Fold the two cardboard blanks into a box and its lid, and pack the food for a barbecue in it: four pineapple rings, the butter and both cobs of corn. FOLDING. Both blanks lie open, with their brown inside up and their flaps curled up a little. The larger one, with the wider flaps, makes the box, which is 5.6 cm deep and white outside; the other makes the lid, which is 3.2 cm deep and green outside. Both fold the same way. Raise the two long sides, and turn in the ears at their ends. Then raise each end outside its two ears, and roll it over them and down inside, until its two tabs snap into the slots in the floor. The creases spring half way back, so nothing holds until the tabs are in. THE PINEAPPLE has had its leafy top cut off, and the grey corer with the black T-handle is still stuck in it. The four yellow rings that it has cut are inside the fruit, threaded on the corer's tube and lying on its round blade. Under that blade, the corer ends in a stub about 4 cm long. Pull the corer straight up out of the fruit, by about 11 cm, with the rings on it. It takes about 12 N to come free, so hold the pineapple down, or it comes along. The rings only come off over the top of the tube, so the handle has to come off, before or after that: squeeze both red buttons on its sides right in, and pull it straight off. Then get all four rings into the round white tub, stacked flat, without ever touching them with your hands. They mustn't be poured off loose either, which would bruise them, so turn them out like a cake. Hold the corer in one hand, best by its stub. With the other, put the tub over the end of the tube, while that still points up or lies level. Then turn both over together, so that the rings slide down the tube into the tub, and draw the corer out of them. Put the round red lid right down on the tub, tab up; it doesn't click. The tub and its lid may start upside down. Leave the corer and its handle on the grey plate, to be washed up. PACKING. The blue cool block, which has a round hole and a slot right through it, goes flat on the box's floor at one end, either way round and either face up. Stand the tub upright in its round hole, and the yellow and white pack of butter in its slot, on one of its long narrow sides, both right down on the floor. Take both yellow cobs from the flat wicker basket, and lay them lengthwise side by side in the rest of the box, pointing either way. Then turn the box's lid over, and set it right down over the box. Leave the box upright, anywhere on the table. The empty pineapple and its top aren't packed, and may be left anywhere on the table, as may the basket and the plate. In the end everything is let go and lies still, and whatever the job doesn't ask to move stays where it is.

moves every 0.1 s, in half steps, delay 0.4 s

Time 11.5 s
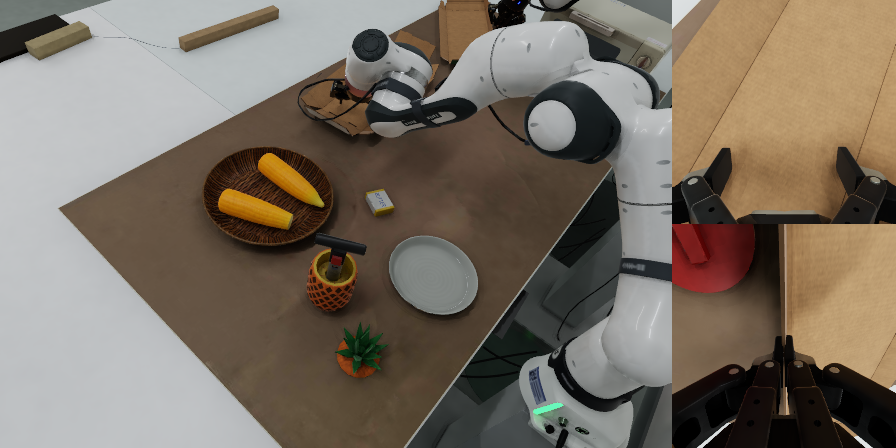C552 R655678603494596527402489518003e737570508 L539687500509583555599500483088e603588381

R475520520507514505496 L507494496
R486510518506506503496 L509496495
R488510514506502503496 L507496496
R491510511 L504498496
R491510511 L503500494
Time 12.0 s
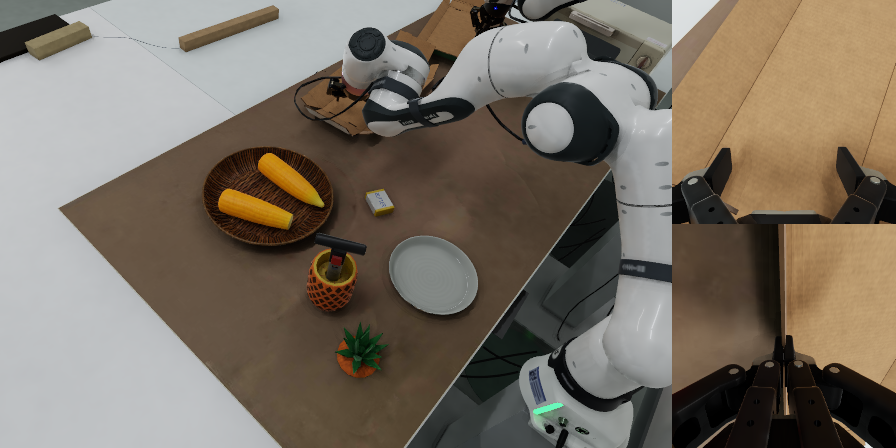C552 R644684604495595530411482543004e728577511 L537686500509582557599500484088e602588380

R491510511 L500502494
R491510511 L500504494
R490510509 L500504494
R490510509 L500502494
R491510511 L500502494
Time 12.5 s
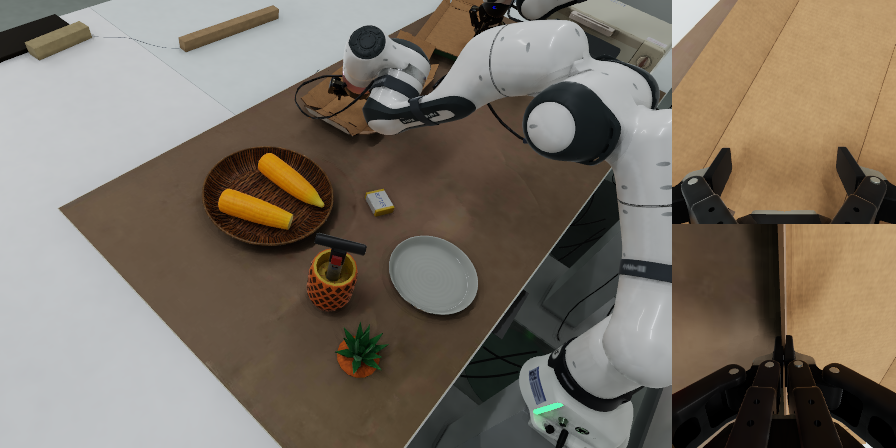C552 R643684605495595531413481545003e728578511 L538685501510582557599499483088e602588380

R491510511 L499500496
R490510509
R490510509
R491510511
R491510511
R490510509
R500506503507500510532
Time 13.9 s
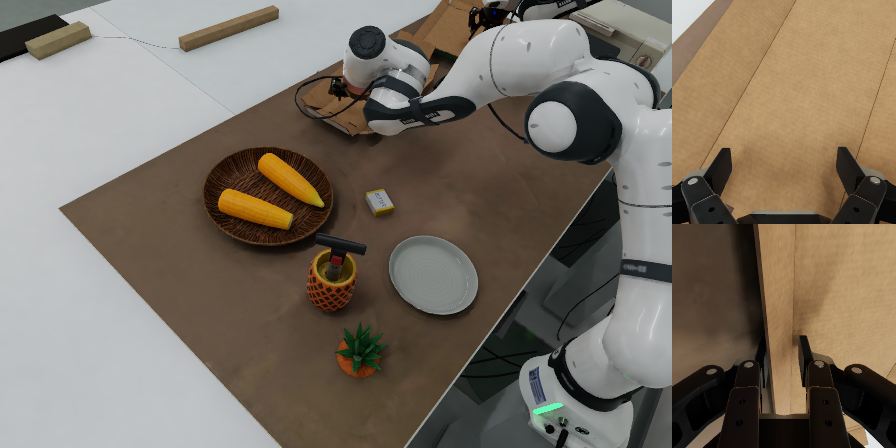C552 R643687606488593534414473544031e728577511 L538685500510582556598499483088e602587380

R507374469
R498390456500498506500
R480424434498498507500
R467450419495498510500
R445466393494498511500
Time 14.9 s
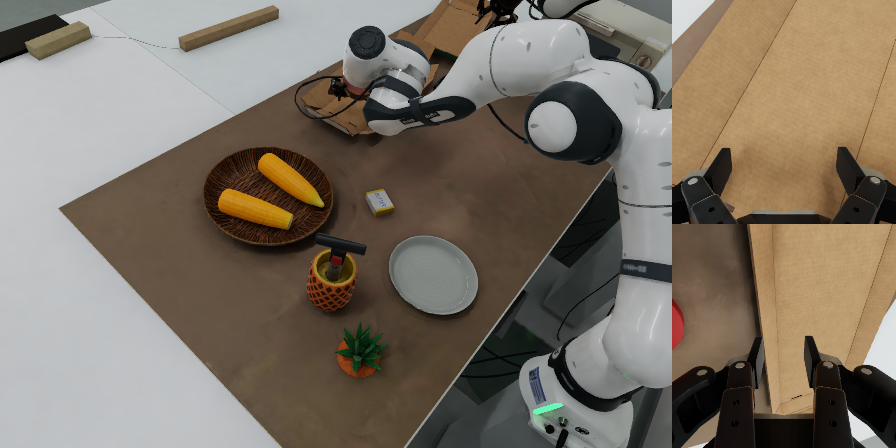C552 R641670597481591537417466543036e735566502 L538685500510582556599500483088e602587380

R402466346493500520500
R402466349493500520500
R402466351495500521505
R400468353495500521505
R397472353495500521506
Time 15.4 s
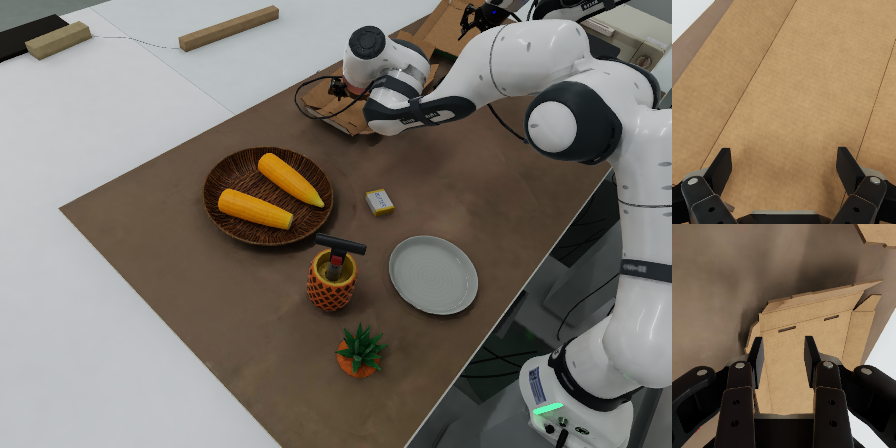C552 R619671566473592530419462546036e731565495 L538685500510582556599500483088e602587380

R393476354495498521500
R389476361495498521500
R386476366495498521500
R394478388493500520500
R404482404495500518500
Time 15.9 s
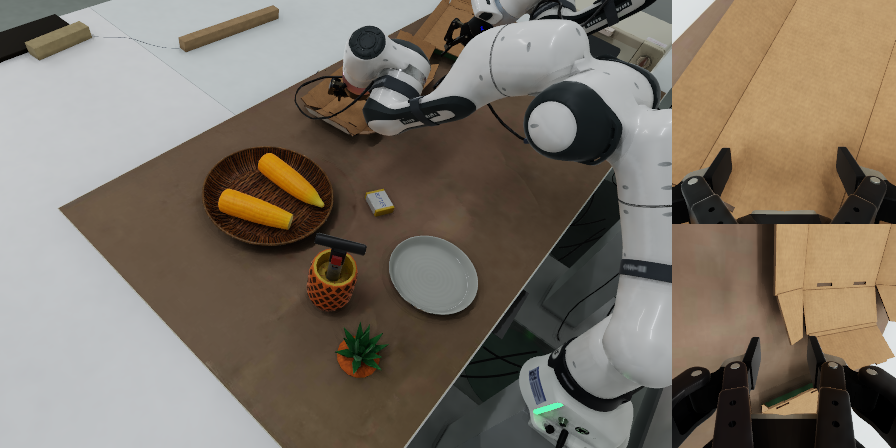C552 R601670536465590524423457548041e726565488 L538685500510582556599499483088e602587380

R426496437498500515500
R444510462501500513500
R461522484501500510500
R472528499502500509500
R476512503502498509500
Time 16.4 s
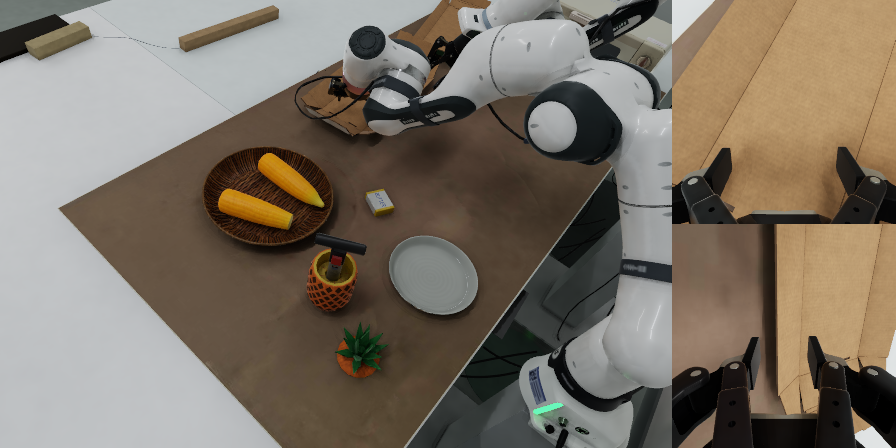C552 R586670513459589520426454550041e719568482 L538685500510582556599499483088e602587380

R479494503504498510500
R479478500504498510500
R482468501504498507500
R482466501504500507500
R483468499504500507500
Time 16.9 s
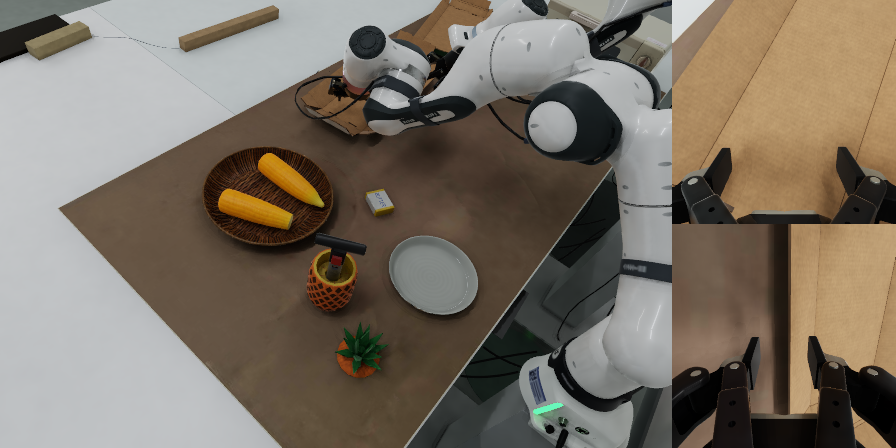C552 R582679508457588519427454551041e714573482 L538685500510582556599499483088e602587380

R487472498503500506500
R494482497
R500488500
R504494502
R507496502
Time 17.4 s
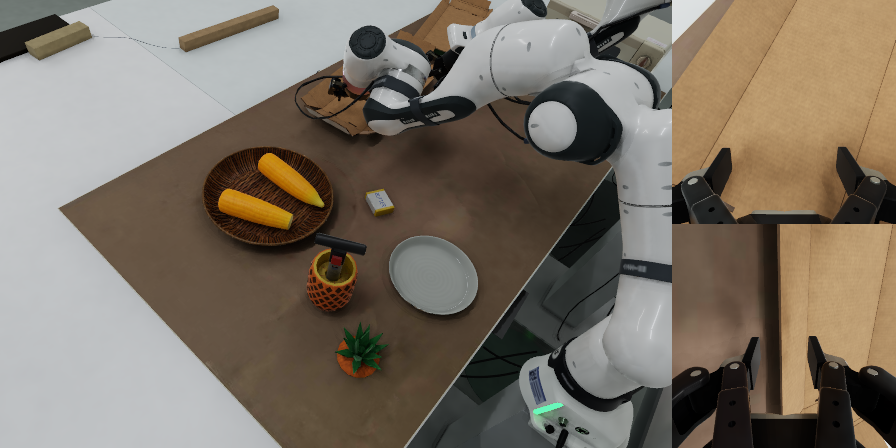C552 R579678508455587519428451550041e713574482 L538685500510582556599500483088e603587380

R506500500
R506502497
R506502497
R506502497
R506502497
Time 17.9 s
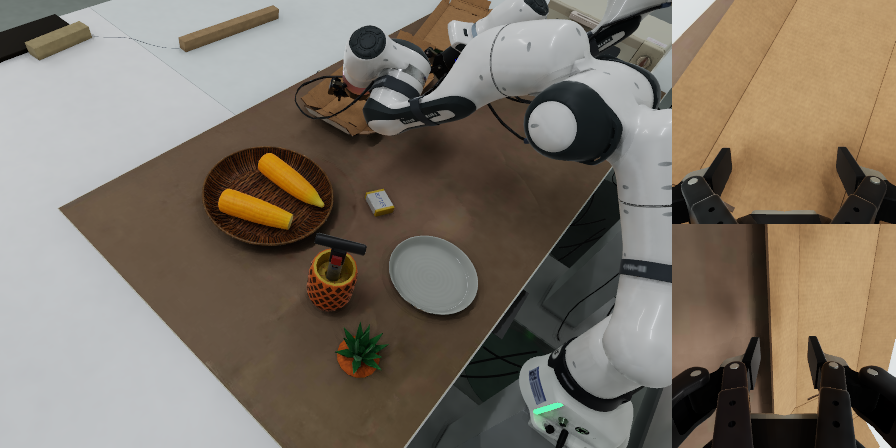C552 R578676508453586520429450549041e713574481 L538685500510582556599500483088e603587380

R506500497
R504500499
hold
hold
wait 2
R487516507 L499516501
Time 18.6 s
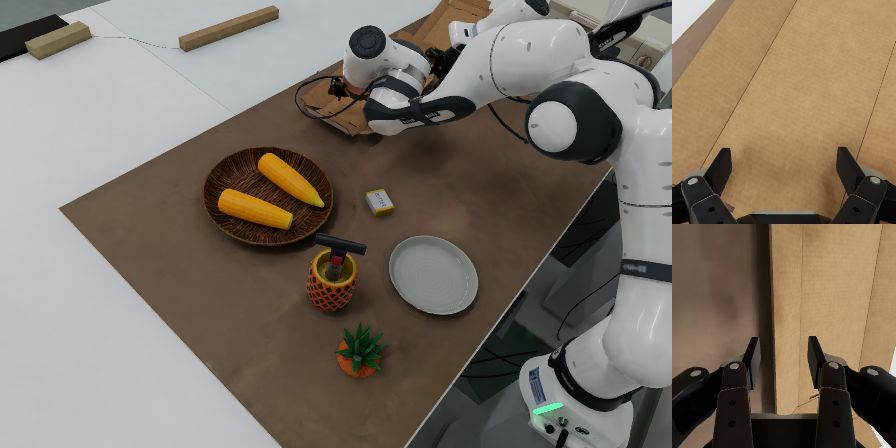C552 R579676508454586520429450550041e713573481 L538685500510582556599500483088e602587380

R477532513 L494532503
R468546518 L494540503
R458556525 L496540504
R455556525 L497534508
R455554522 L500528511
R461538517 L501518513
R467524514 L501518510
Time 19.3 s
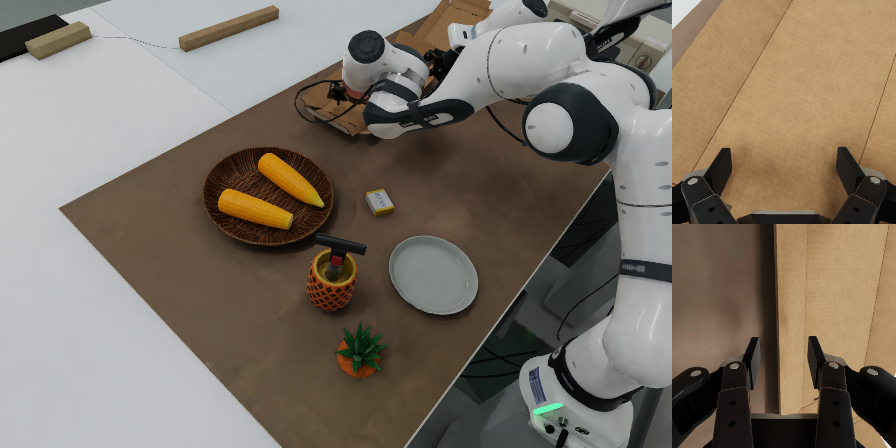C552 R579679509455587520429451550041e712574481 L538689499510583555599499484088e602588380

R473512512 L501518510
R474508510 L501518510
R478506509 L501518510
R478508509 L501518510
R483510508 L501518510
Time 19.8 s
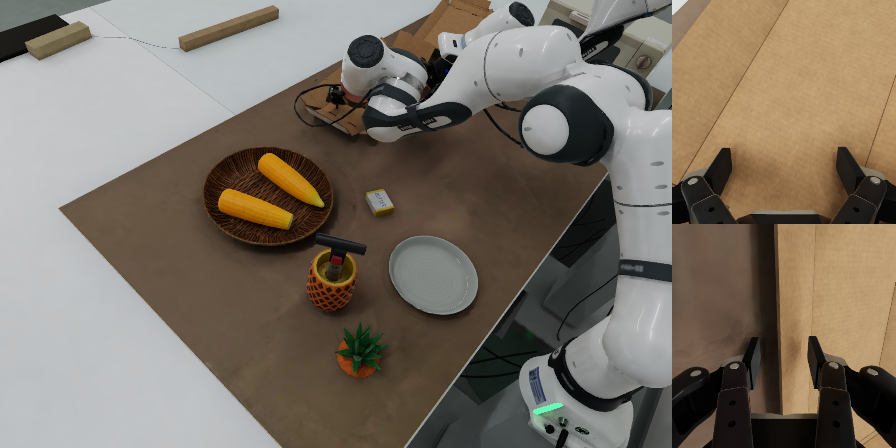C552 R576685510455587519429452551041e708579483 L537690499509583555599500484088e602590381

R487510507 L500518506
R491506505 L501518504
R497502503 L501518501
L501518501
R504502499 L501518501
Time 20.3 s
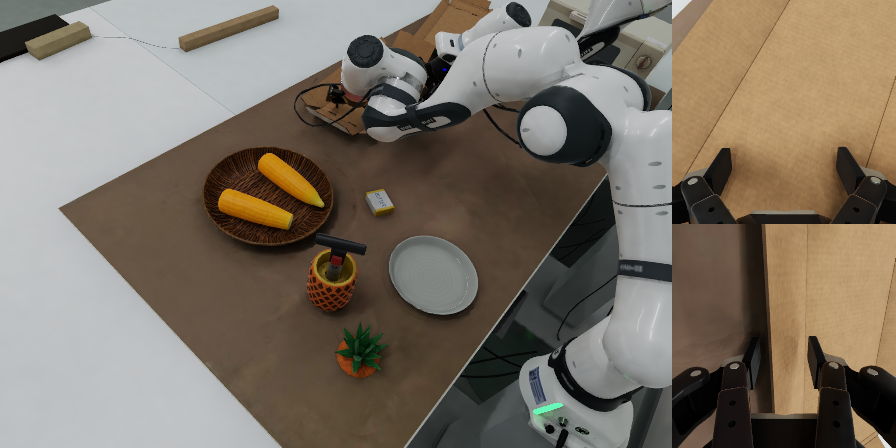C552 R575685511454587520429451551041e707581483 L537690500509583555599500484088e602590381

R506502500 L501518501
R506502500 L501518501
R506502500 L501518501
R506502500 L501518501
R506502500 L501518501
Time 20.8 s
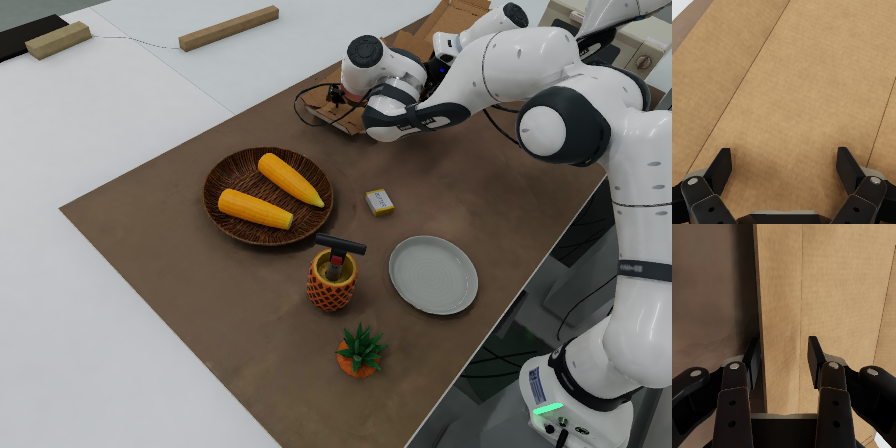C552 R573686512453586520429450550041e706582484 L537690500509583556599500484088e601590381

R506502500 L501518501
R506502500 L501518501
R506502500 L501518501
R506502500 L500518500
R506502500 L500518500
R506502500 L500518500
R506502500 L500518500
R506502500 L500518500
R500502503501498499460 L500518500
R494500508501498499460 L500518500
R487500512500500500460 L500518500
R475494512499500501474 L500518500
R478500506497500500484 L501518499
R490518495 L503518497
R489518494 L502494496
R490518495 L502468496
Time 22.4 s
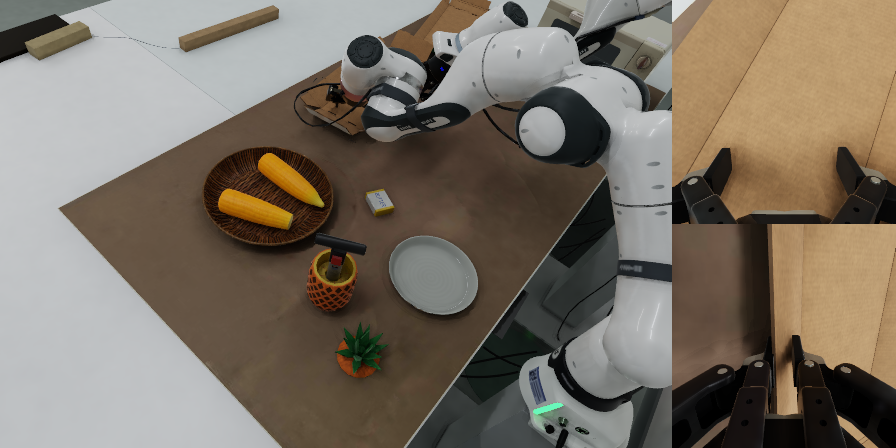C552 R572684514453586520429449548010e706582484 L537690500509582556599500484088e601591381

R490500493 L502426496
R493482490 L502384496
R505480479496502496496 L508360488
R518478467495502494496 L515352475
R542478442492504491496 L529378452494506497500
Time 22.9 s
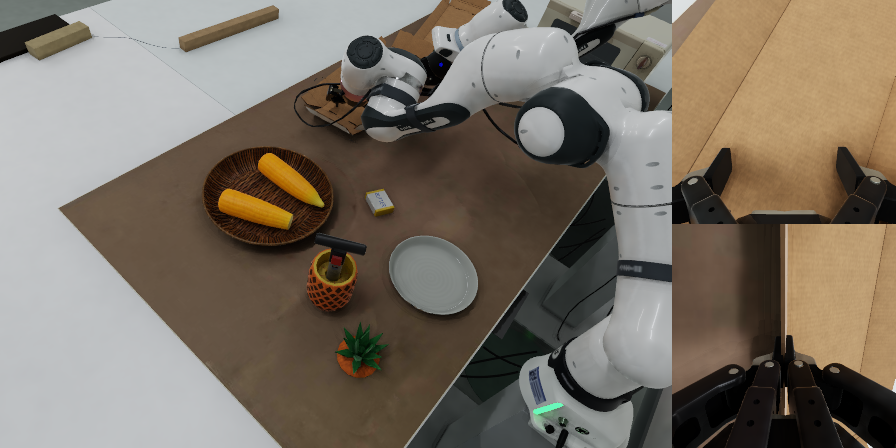C552 R572683515453586520429449548004e707582485 L537690501509582556599500484088e601590381

R566476421488504487496 L543408431492508497500
R599476395484506482496 L558444406492510497500
R623476377481508479496 L568464391492512497500
R642476365480508478496 L577476380490514498500
R652476361481510477496 L582476376493514498500
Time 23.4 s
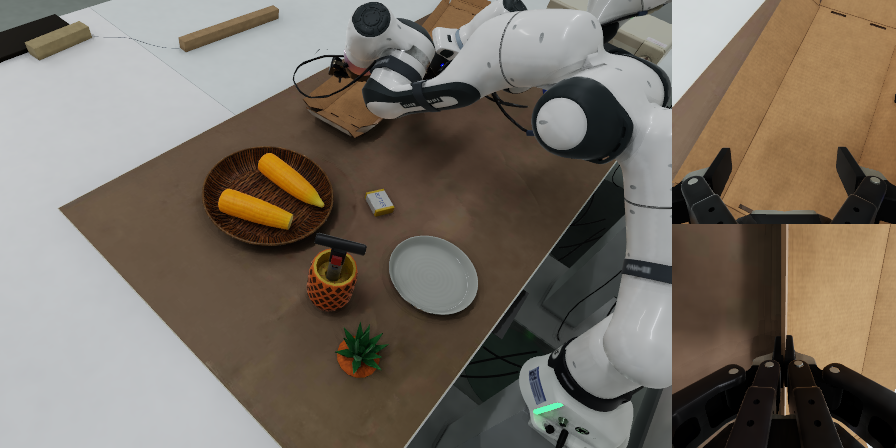C552 R573683512455587519427452549004e707581485 L537672503509581558598502482088e603584378

R656474360481510477496 L583474375494516497500
R657474364481512477496 L585472376496516498500
R657474367481512477496 L586472378499514499500
R654474369481512477496 L586472381499514499500
R650474373481512479496 L586472381499514499500
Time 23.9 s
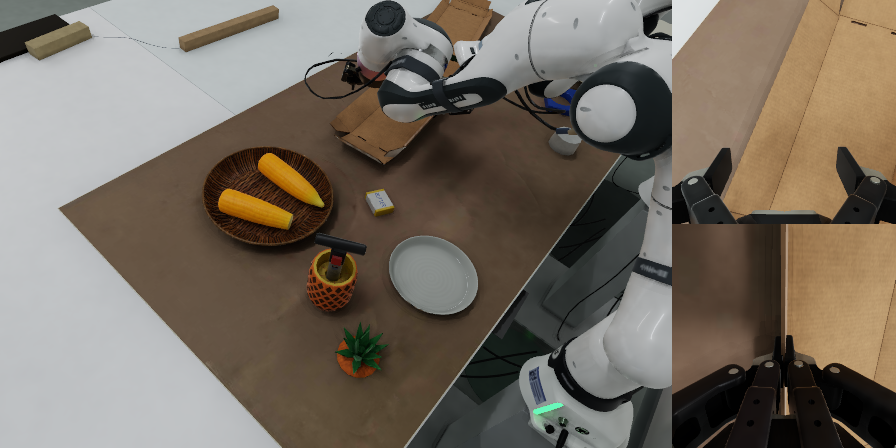C552 R593683489468594510422468553004e718569479 L546669489513583554597501475088e609572369

R647472376481512479496 L584474382500514500500
R634472388484512482496 L583474383500514500500
R620474400487510482496 L583474383500514500500
R592478426489508488496 L581474385500512500500
R570486444492508491496 L581474385500512500500
